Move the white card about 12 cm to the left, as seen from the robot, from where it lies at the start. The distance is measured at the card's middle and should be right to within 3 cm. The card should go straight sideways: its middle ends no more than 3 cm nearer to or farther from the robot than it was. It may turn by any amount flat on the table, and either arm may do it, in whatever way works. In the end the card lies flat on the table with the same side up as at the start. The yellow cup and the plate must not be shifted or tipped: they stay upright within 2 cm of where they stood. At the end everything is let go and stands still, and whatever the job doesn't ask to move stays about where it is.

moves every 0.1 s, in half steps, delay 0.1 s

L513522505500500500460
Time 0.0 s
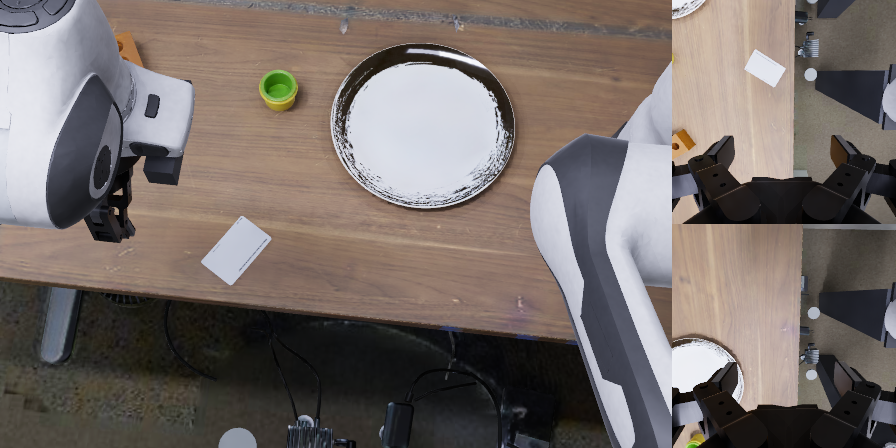C570 R568702324499600500490500401085e558619205 L448706336500600499488499401085e433619219

L523544510500500500460
L544584520500500500460
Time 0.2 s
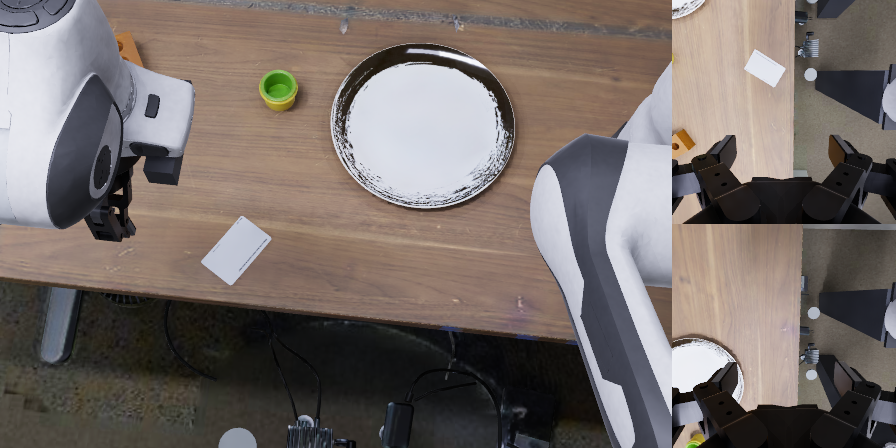C570 R568702324499600500490500401085e558619205 L448708336500600499488499401069e434618220

L563620524500500500460
L573646525500498500460
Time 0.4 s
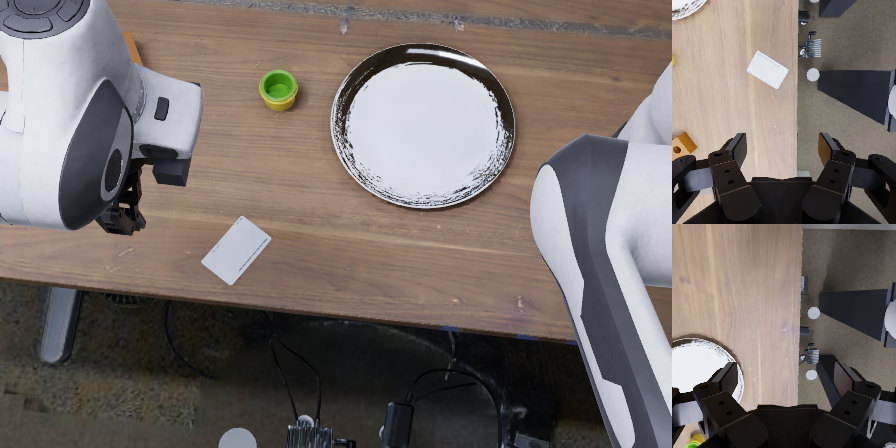C570 R568702324499600500490500401085e558619205 L451712338500600500488500401055e434617224

L573656525498498500460
L567660524498498500460
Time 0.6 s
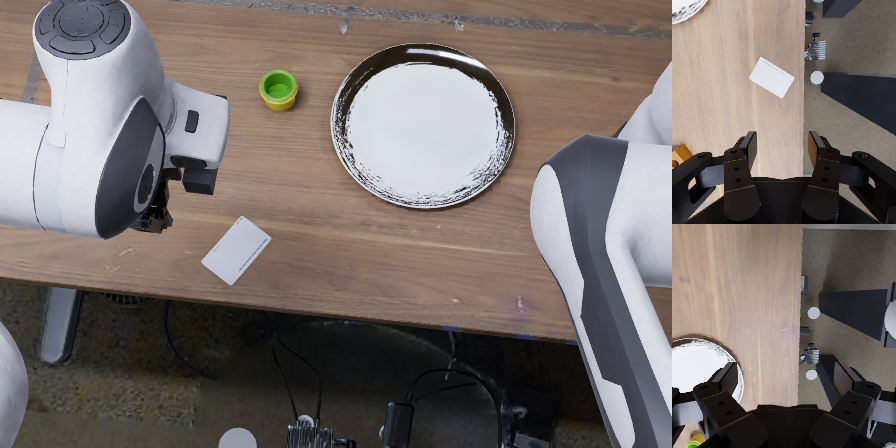C570 R568702324499600500490500401085e558619205 L456723340500600500487500401037e435614231

L560660522498498498463
L554662521498496498472
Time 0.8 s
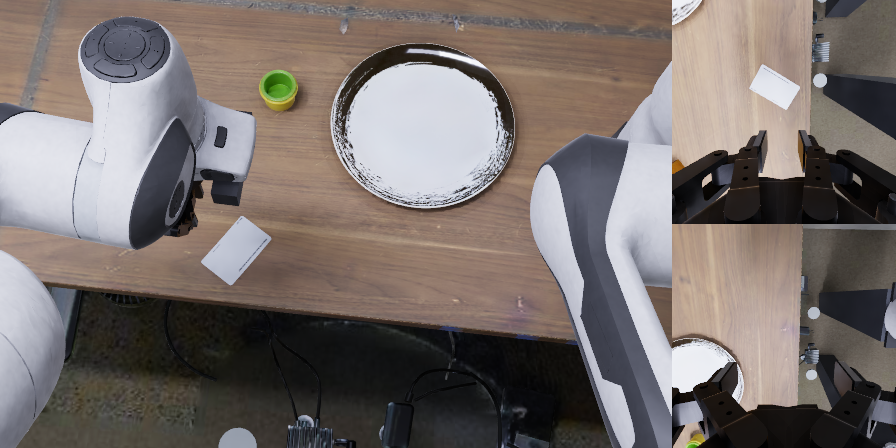C570 R568702324499600500490500401085e558619205 L461736342499600500487500401015e438612243

L550664517498496498480
L542658514498496498489
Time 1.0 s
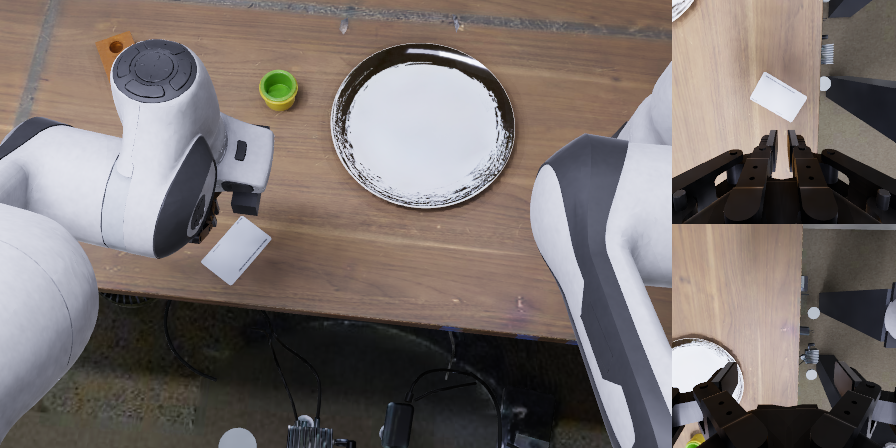C570 R568702324499600500490500401085e558619205 L463745343500600500487500401002e440611252

L533650511
L523628508
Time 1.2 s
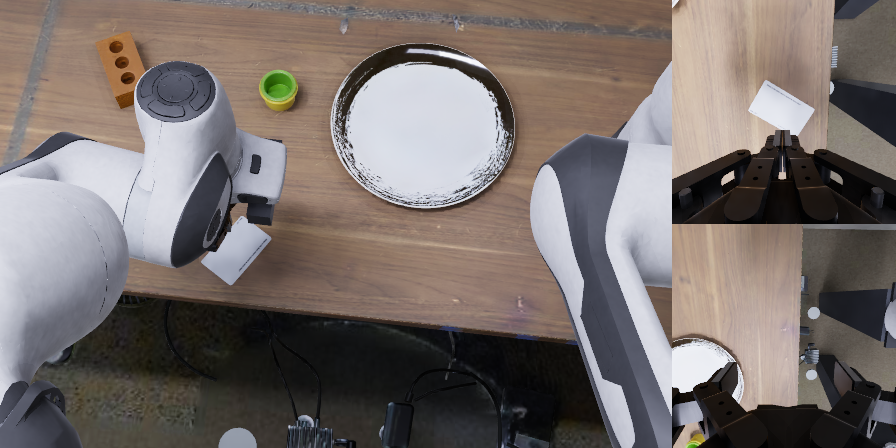C570 R568702324499600500490500401085e558619205 L466755343500600500488500401001e442612263

L517608506
L513576509
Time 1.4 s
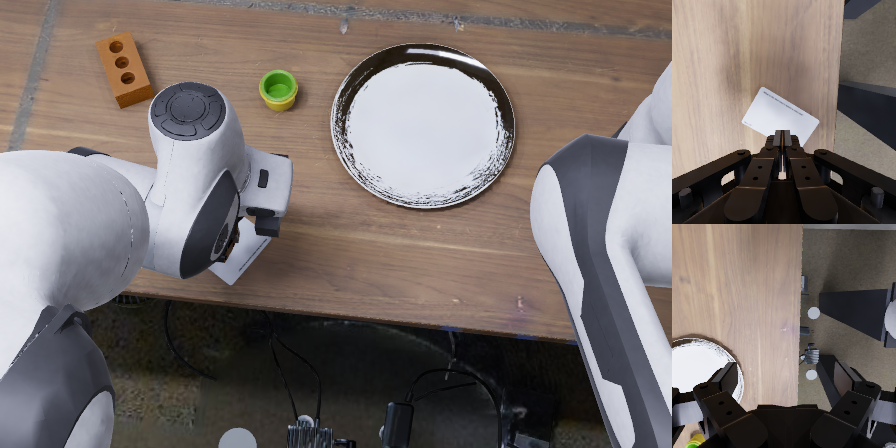C570 R568702324499600500490500401085e558619205 L466764343500600499488499401001e444614272

L511554511
L509532511
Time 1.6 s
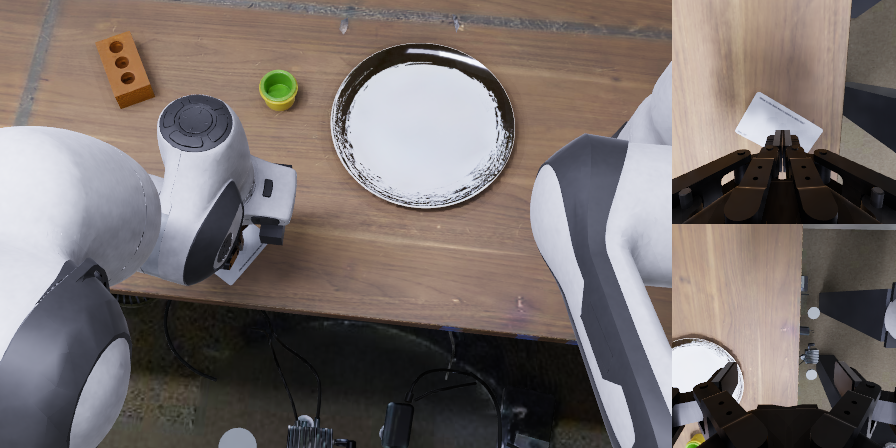C570 R568702324499600500490500401085e558619205 L467768343500600498488499401001e445615278

L505518512
L503510510
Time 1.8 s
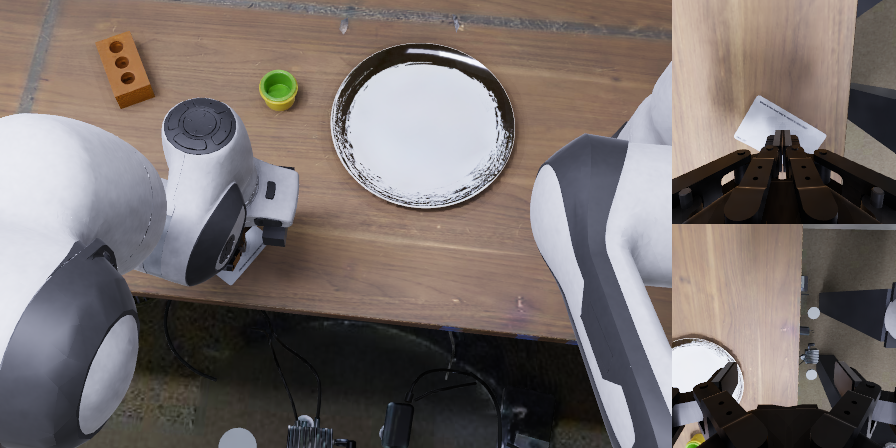C570 R568702324499600500490500401085e558619205 L468769343500600498488498401001e445616280

L503508508
L501506506
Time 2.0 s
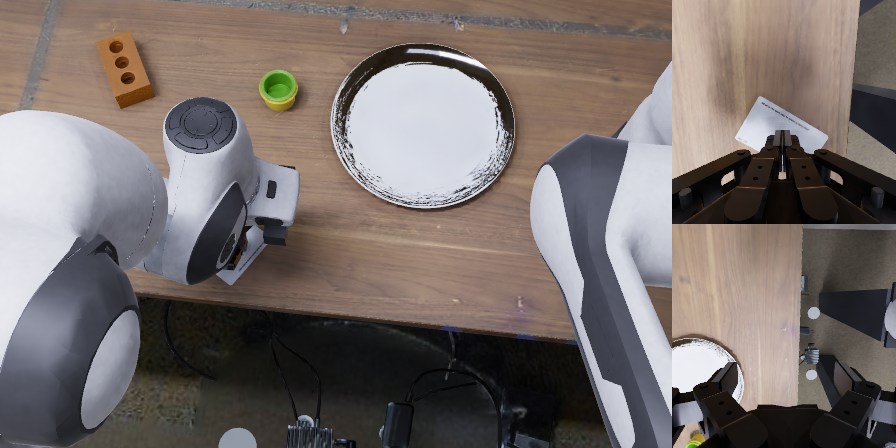C570 R568702324499600500490500401085e558619205 L468769344500600498488499401001e445616280

L500508504
L500508504
L500508504
L500508504
L500508504
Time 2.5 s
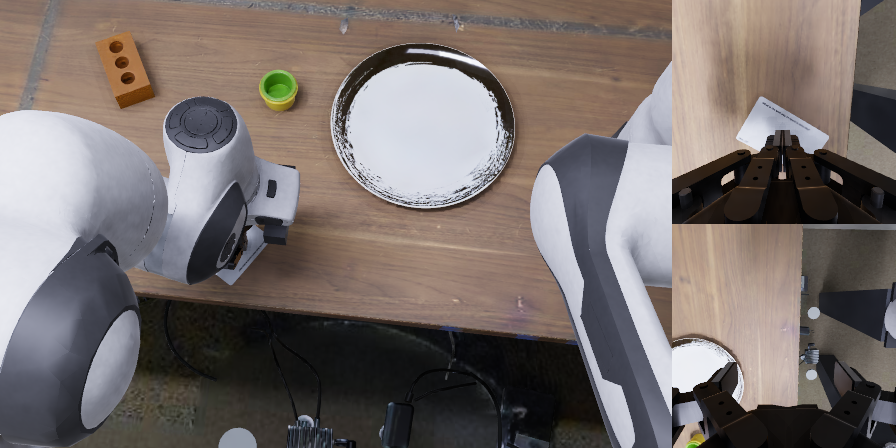C570 R568702324499600500490500401085e558619205 L468769344500600499488499401001e445616280

L500508504
L500506502
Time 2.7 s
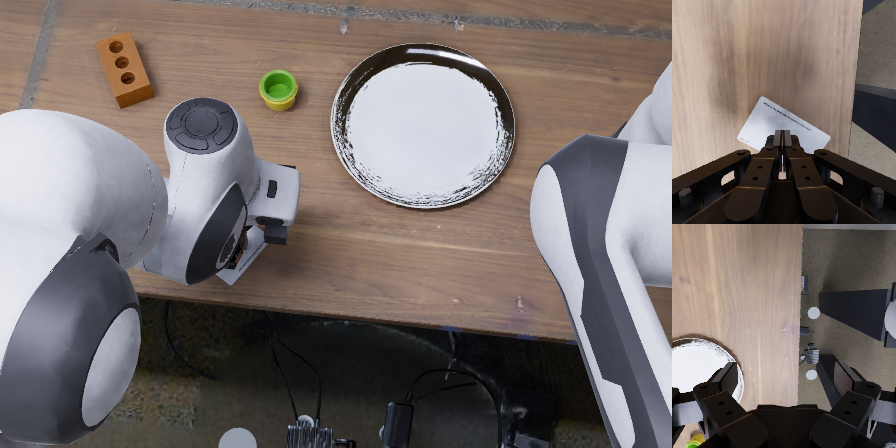C570 R568702324499600500490500401085e558619205 L468770344500600499489499401001e445616281

hold
hold
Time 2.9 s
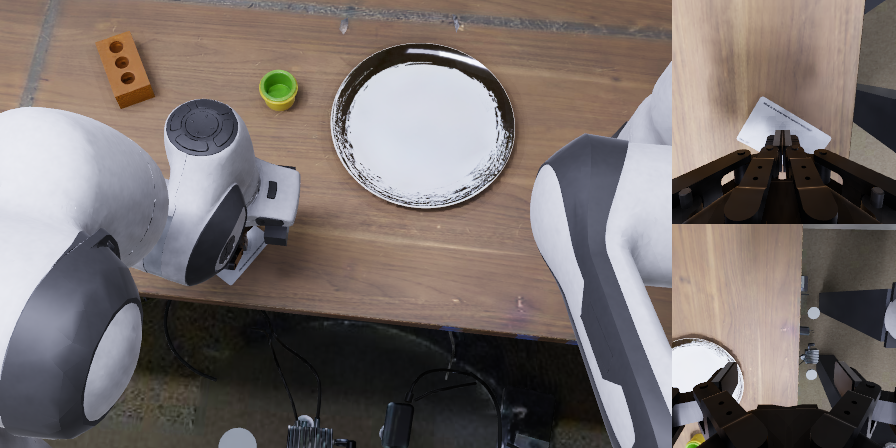C570 R568702324499600500490500401085e558619205 L468770344500600499489499401001e445616281

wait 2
L500508502502502500499
L500518502
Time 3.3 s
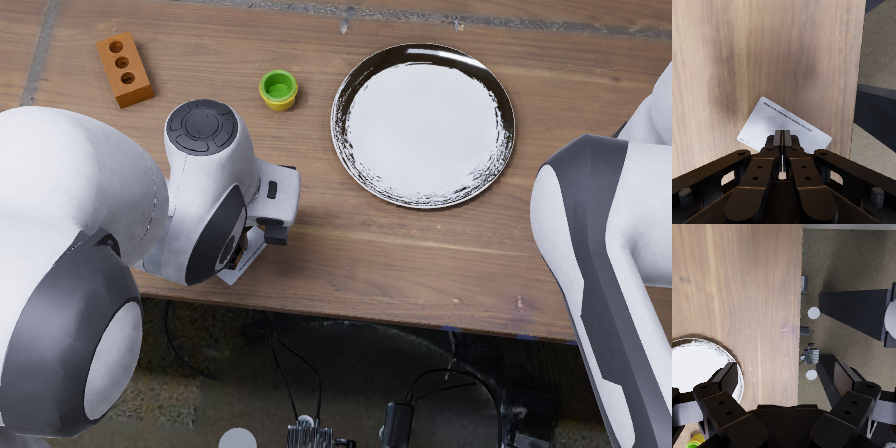C570 R568702324499600500490500401085e558619205 L468770344500600500489500401001e445616282

L500526500
L502532498
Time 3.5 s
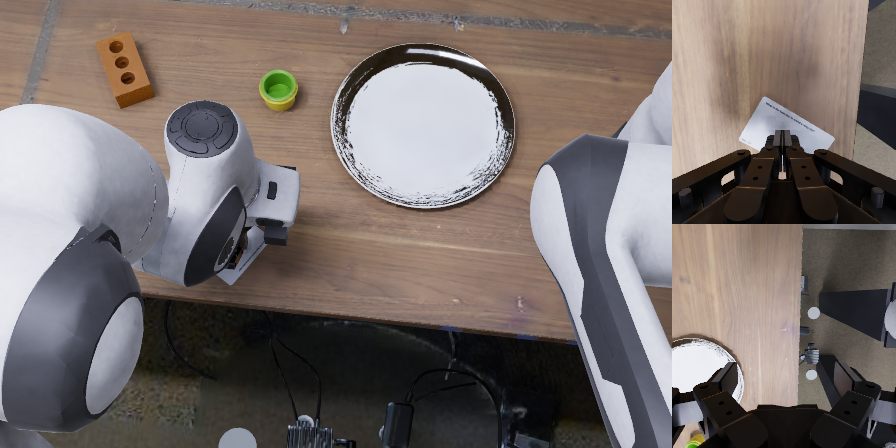C570 R568702324499600500490500401085e558619205 L468772345500600500488500401001e445617283

L502532498
L504530500
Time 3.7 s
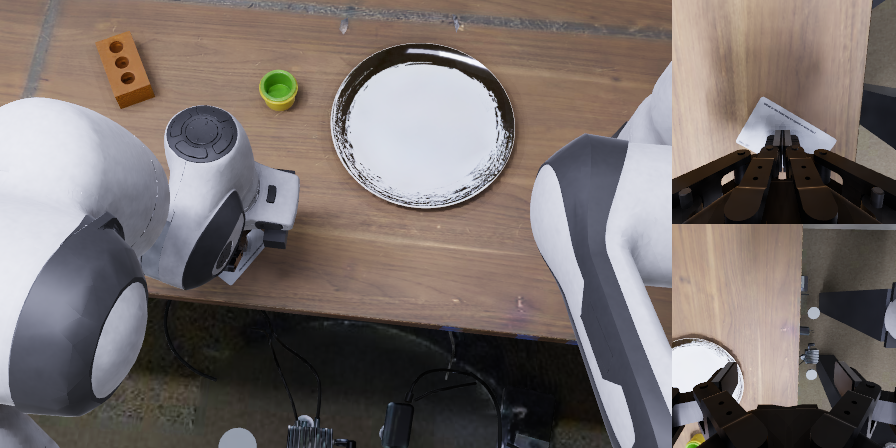C570 R568702324499600500490500401085e558619205 L467774344500600500488500401001e445618285

L504528500
L504524500
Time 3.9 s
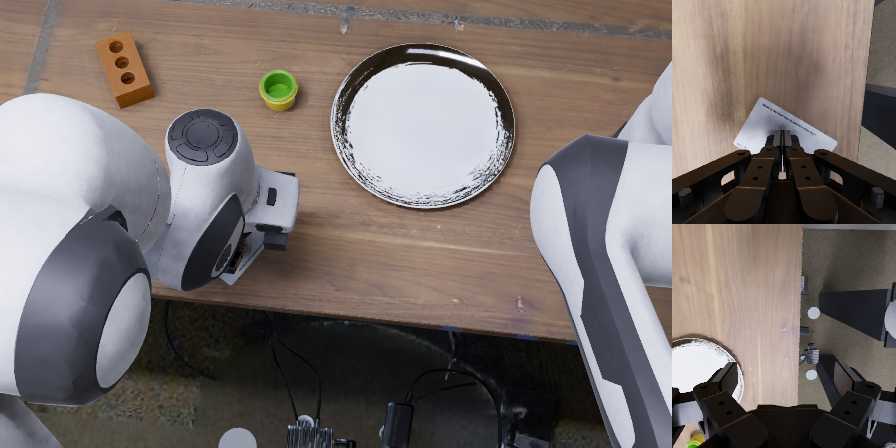C570 R568702324499600500490500401085e558619205 L467774344500600501488501401001e446618285

L495522490
L484520481
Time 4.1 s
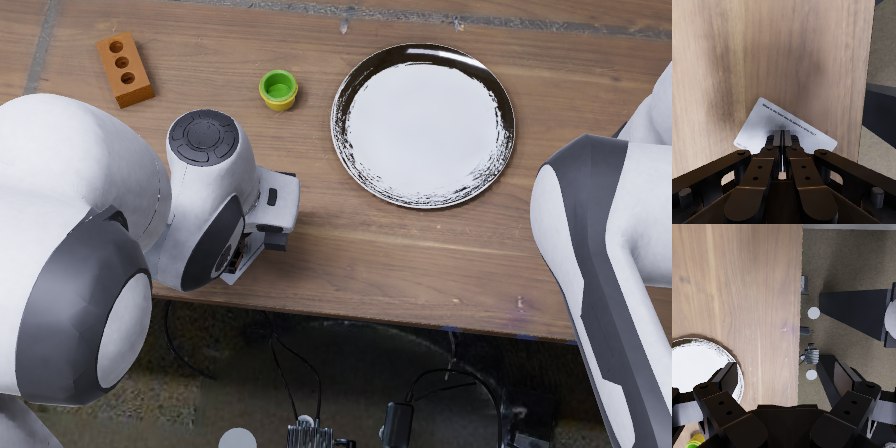C570 R568702324499600500490500401085e558619205 L467774344500600501488501401001e446618285

L458518484
L432512487
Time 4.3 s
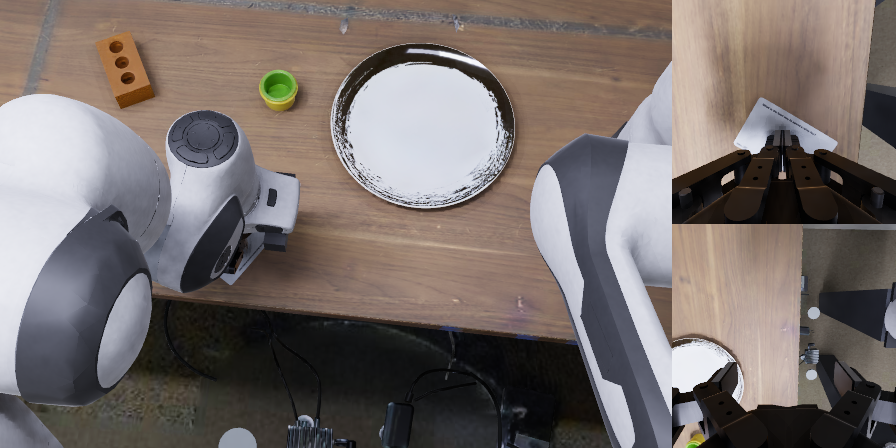C570 R568702324499600500490500401085e558619205 L467774344500600502488502401001e446618285

L402510490
L378508490
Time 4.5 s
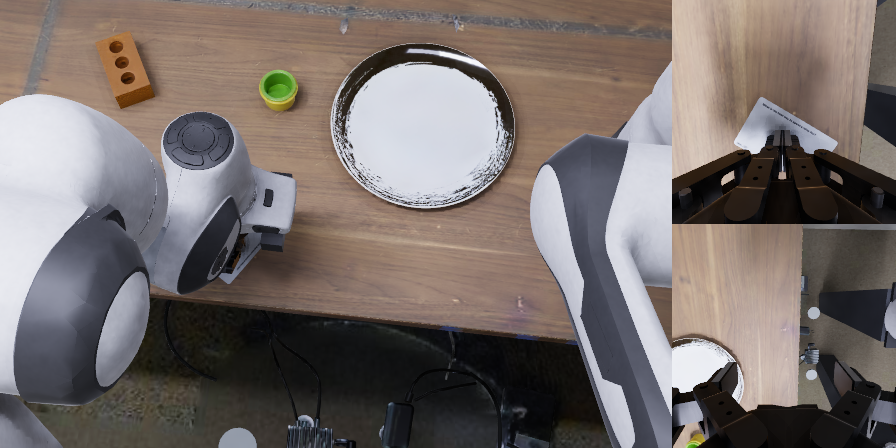C570 R568702324499600500490500401085e558619205 L464774346501600502488502401001e444618286

L398508484
L402508480
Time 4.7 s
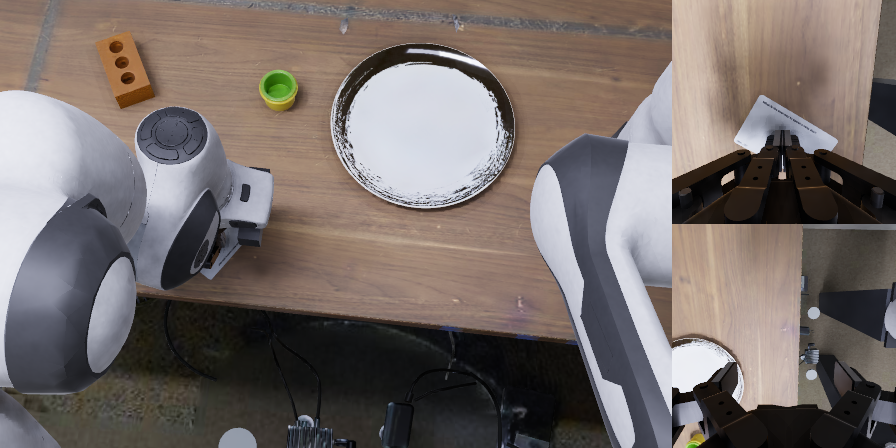C570 R568702324499600500490500401085e558619205 L456774347500600502488502401001e442618286

L405508477
L427508475
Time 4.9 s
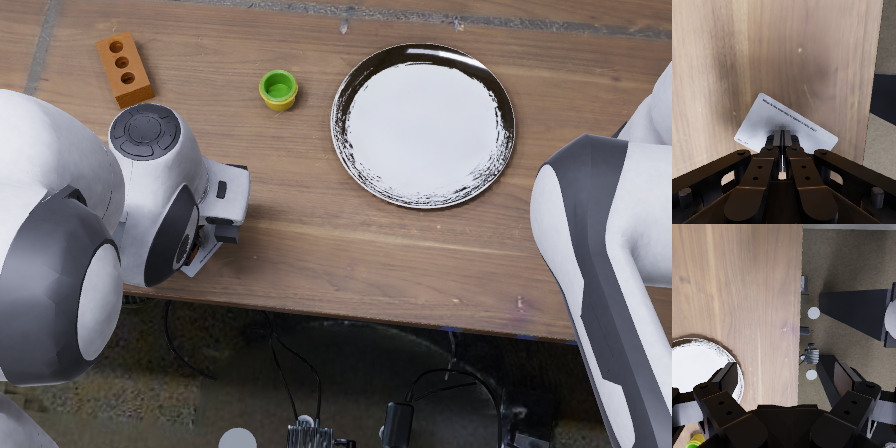C570 R568702324499600500490500401085e558619205 L450774348500600502488502401001e440618286

L421506476
L417506476
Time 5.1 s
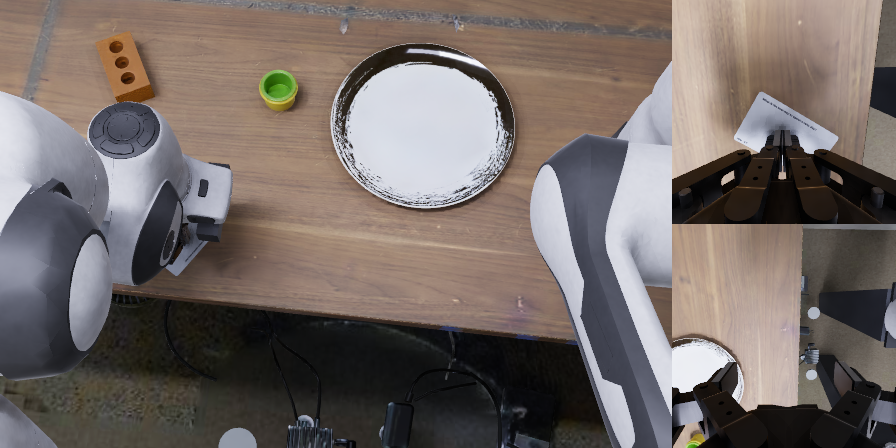C570 R568702324499600500490500401085e558619205 L446774348500600502488502401001e439618286

L419506478
L423504477
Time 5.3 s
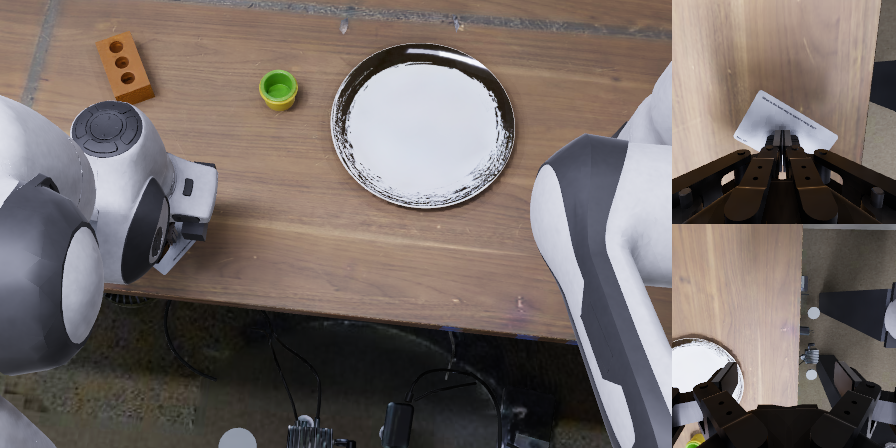C570 R568702324499600500490500401085e558619205 L440774348500600502488502401001e437618286

L445502475
L465506475
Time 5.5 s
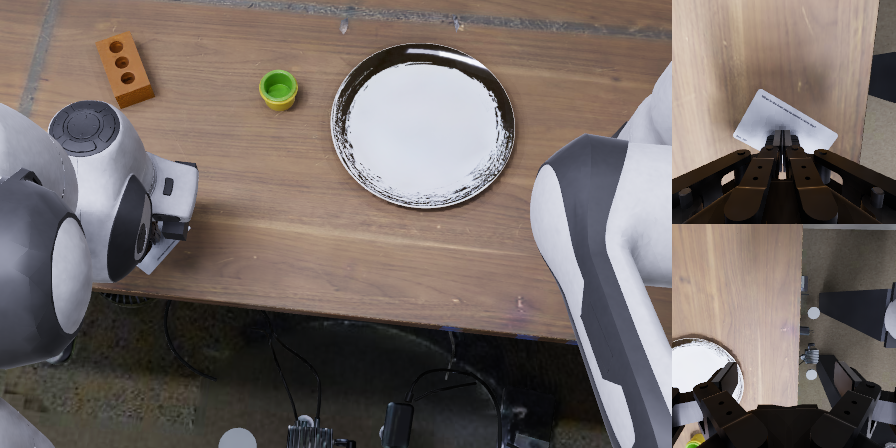C570 R568702324499600500490500401085e558619205 L435774348500600502489502401001e436618286

L482462480
L492420483
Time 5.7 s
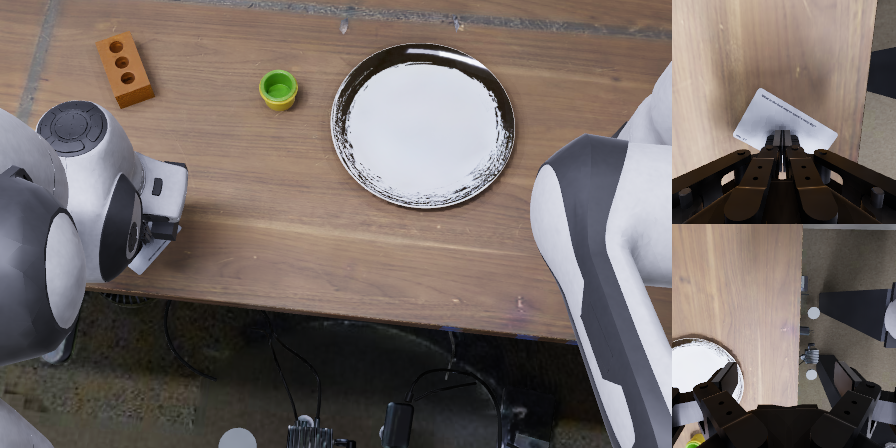C570 R568702324499600500490500401085e558619205 L434774348500600502489502401001e435617285

L494376482498502500540
L499342486500502500540
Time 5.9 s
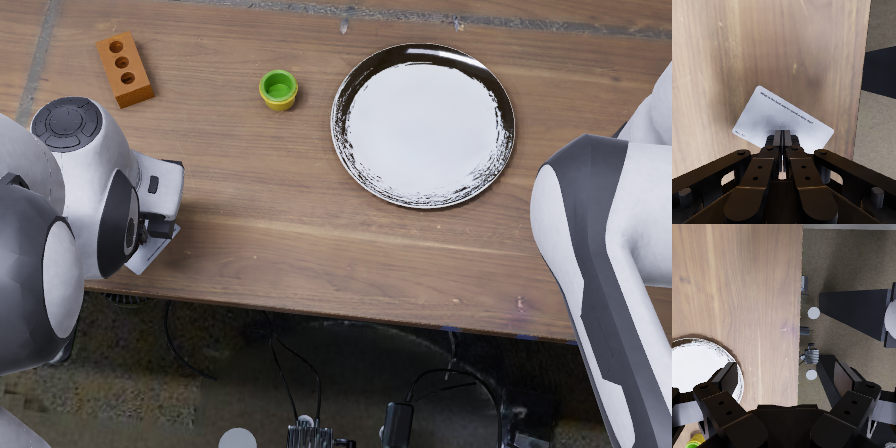C570 R568702324499600500490500401085e558619205 L433769348500600501489500401004e436616280

L500368484500502500540
L502410478500502498540
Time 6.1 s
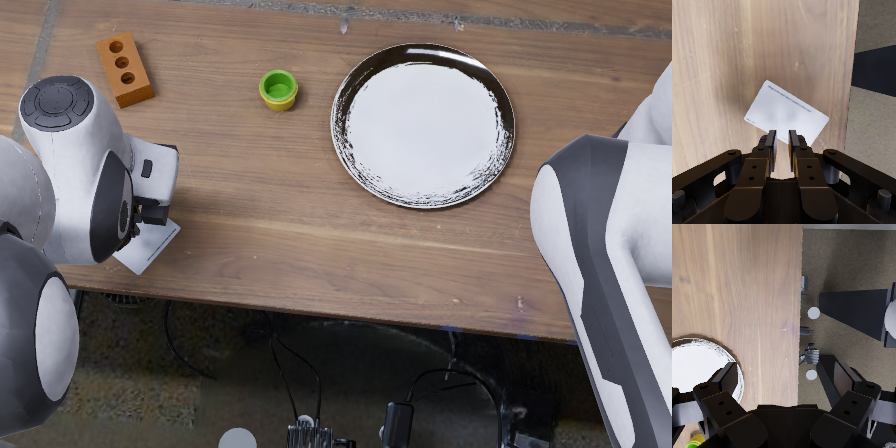C570 R568702324499600500490500401085e558619205 L433759349499600501489501401021e437613270

L503454474498502496540
L507486469496502496540
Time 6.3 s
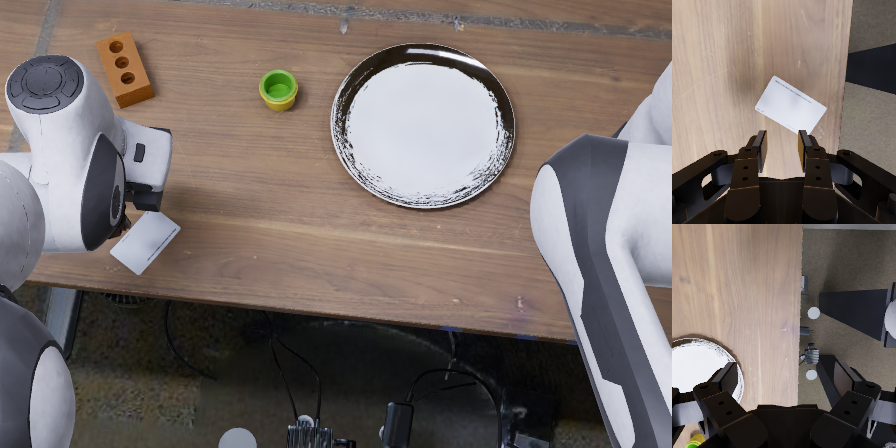C570 R568702324499600500490500401085e558619205 L432753350498600503489503401037e437612264

L500500500500500500540
L500500500500500500539
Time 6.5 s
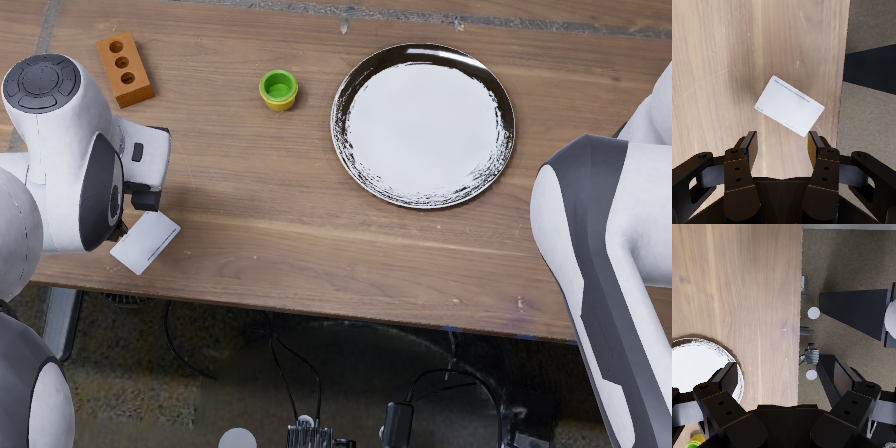C570 R568702324499600500490500401085e558619205 L432753349498600503489502401054e438612263

L500498502500500500531
L500500500500500500522
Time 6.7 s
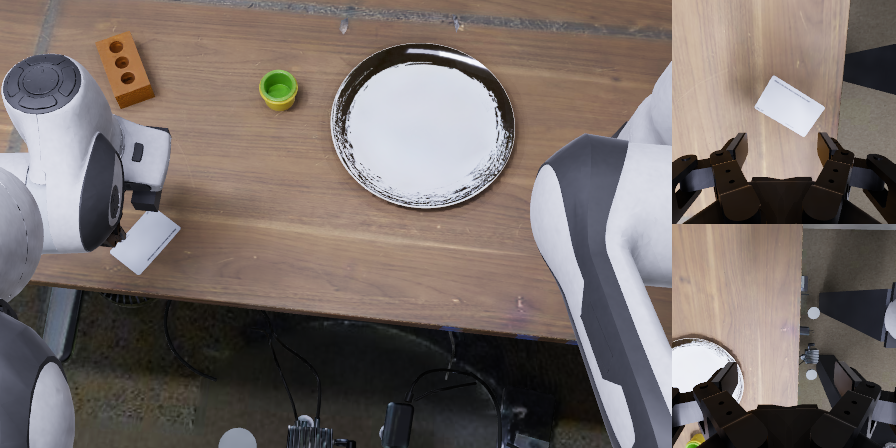C570 R568702324499600500490500401085e558619205 L432753350498600503489503401071e438612263

L500500498500500500514
L500500498500500500506
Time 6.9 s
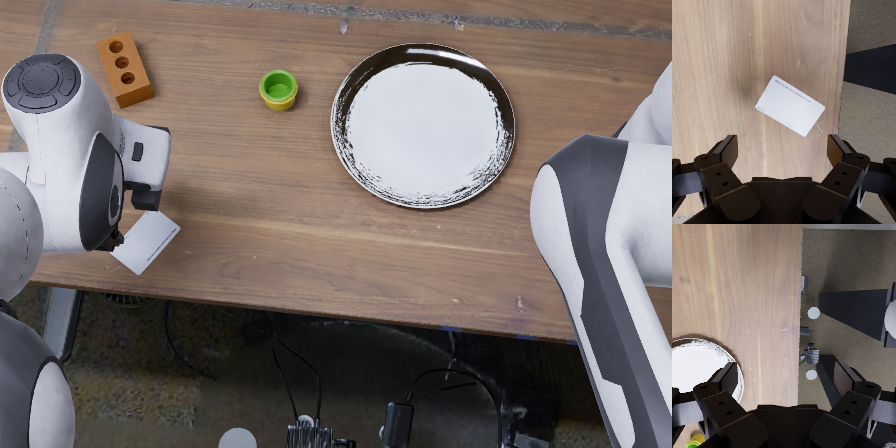C570 R568702324499600500490500401085e558619205 L432753350498600503489503401085e438612263

hold
hold
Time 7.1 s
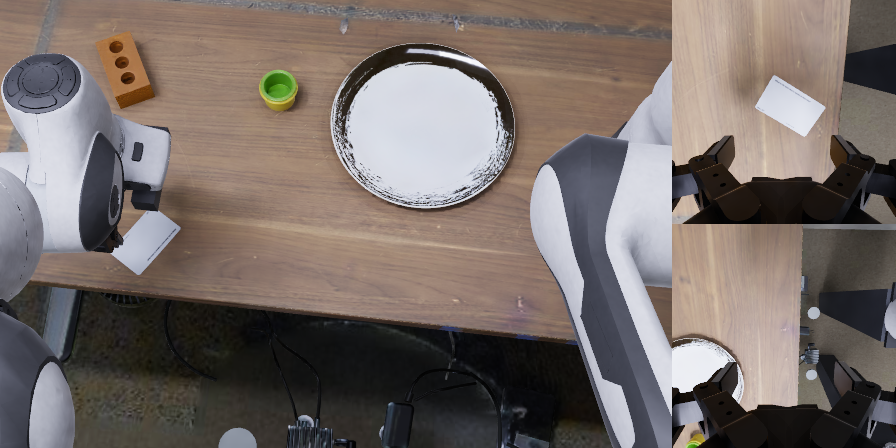C570 R568702324499600500490500401085e558619205 L432753350498600503489503401085e438612263

hold
hold
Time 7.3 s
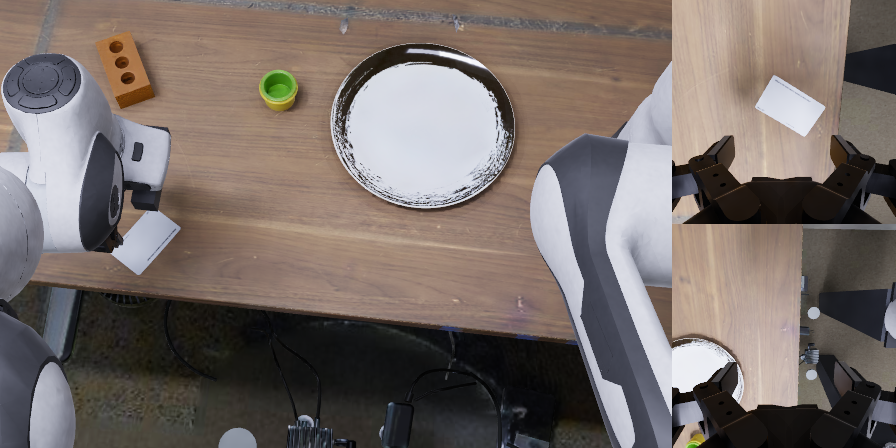C570 R568702324499600500490500401085e558619205 L432753350498600503489503401085e438612263

hold
hold
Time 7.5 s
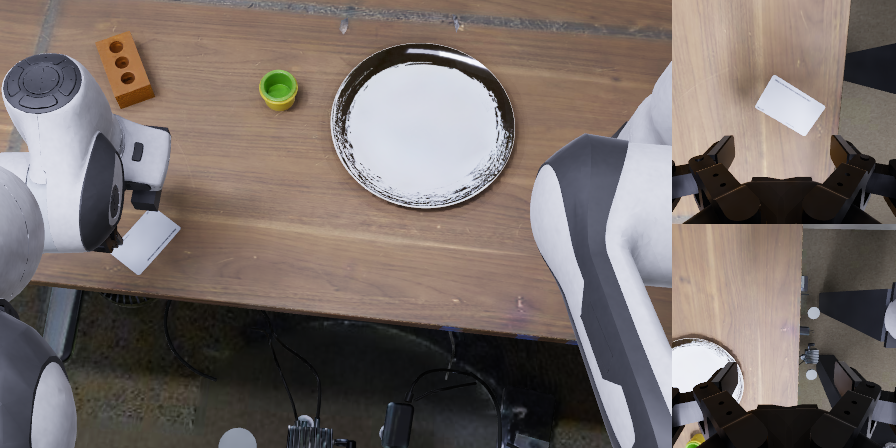C570 R568702324499600500490500401085e558619205 L432753350498600503489503401085e438612263

hold
hold
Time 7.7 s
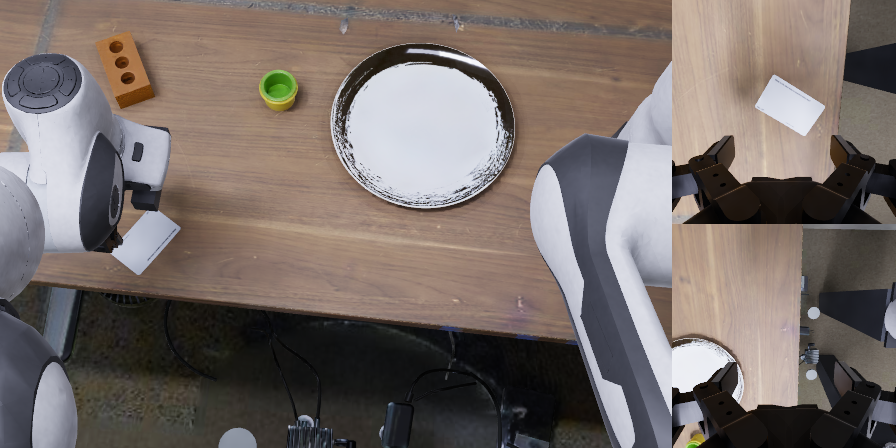C570 R568702324499600500490500401085e558619205 L432753350498600503489503401085e438612263

hold
hold
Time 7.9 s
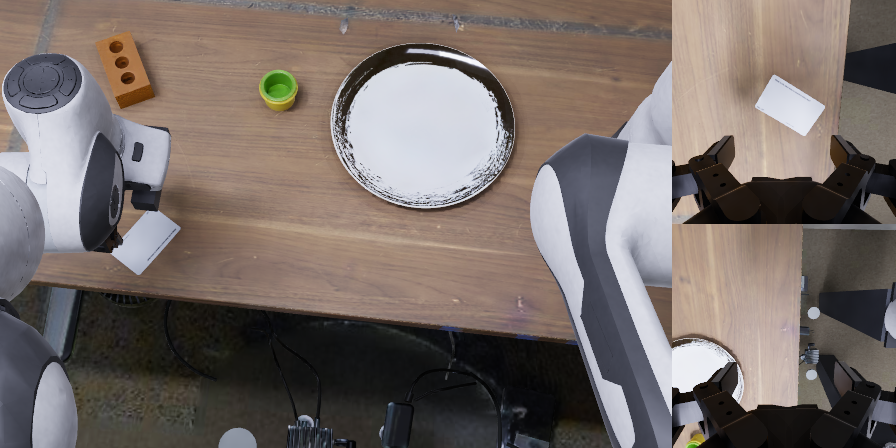C570 R568702324499600500490500401085e558619205 L432753350498600503489503401085e438612263

hold
hold
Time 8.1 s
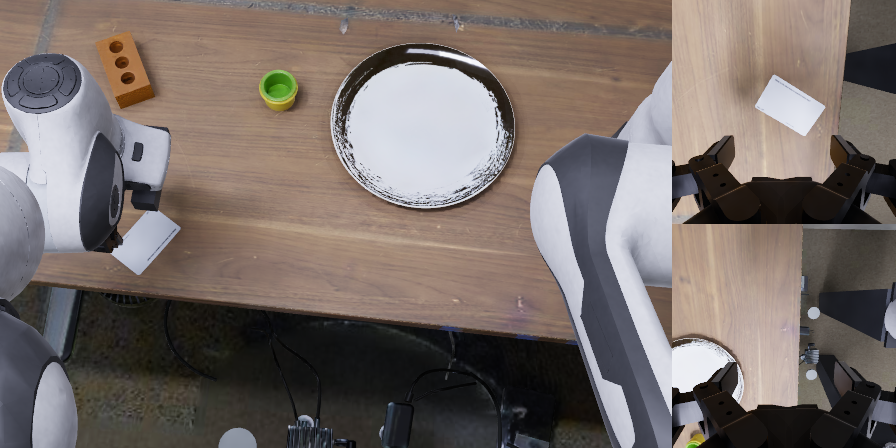C570 R568702324499600500490500401085e558619205 L432753350498600503489503401085e438612263

done
